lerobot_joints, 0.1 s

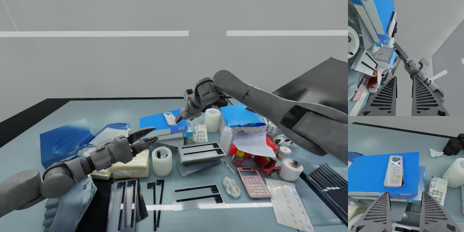R joints -5 -27 -59 -81 101 -55 -49, 588 -29 263, 61 19 -77, 32 -95 1, 83. L joints 91 66 5 -109 -152 32 -13, 365 116 333, 63 -77 2, 14 13 98, 41. Base. Camera -115 26 699, 87 0 -50, 0 -100 0
{"right_j1.pos": -4.6, "right_j2.pos": -27.4, "right_j3.pos": -59.2, "right_j4.pos": -81.3, "right_j5.pos": 100.9, "right_j6.pos": -55.5, "right_j7.pos": -49.1, "right_grip.pos": 69, "left_j1.pos": 90.7, "left_j2.pos": 66.4, "left_j3.pos": 4.8, "left_j4.pos": -109.3, "left_j5.pos": -152.3, "left_j6.pos": 32.3, "left_j7.pos": -13.0, "left_grip.pos": 34, "forward.pos": 0.0, "left.pos": 0.0, "turn_left.pos": 0.0}

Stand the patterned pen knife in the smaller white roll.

{"right_j1.pos": -6.7, "right_j2.pos": -32.1, "right_j3.pos": -57.6, "right_j4.pos": -86.6, "right_j5.pos": 104.0, "right_j6.pos": -56.9, "right_j7.pos": -50.9, "right_grip.pos": 65, "left_j1.pos": 90.7, "left_j2.pos": 66.4, "left_j3.pos": 4.8, "left_j4.pos": -109.3, "left_j5.pos": -152.3, "left_j6.pos": 32.3, "left_j7.pos": -13.0, "left_grip.pos": 35, "forward.pos": -0.1, "left.pos": 0.0, "turn_left.pos": 0.0}
